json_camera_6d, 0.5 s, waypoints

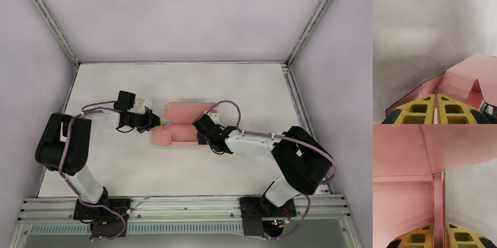R 86 41 908, -9 -10 99, 99 3 10, 7. L -113 2 911, 75 14 64, 64 -38 -67, 0. Camera 852, 0 -49 -87
{"right": {"position": [0.086, 0.041, 0.908], "rotation": [0.042, -0.994, -0.099, 0.995, 0.032, 0.097], "gripper": 0.007}, "left": {"position": [-0.113, 0.002, 0.911], "rotation": [-0.153, -0.912, 0.381, 0.640, -0.385, -0.665], "gripper": 0.000}}

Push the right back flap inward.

{"right": {"position": [0.086, 0.041, 0.908], "rotation": [0.043, -0.994, -0.099, 0.995, 0.033, 0.097], "gripper": 0.004}, "left": {"position": [-0.084, 0.017, 0.903], "rotation": [-0.163, -0.911, 0.378, 0.646, -0.388, -0.657], "gripper": 0.000}}
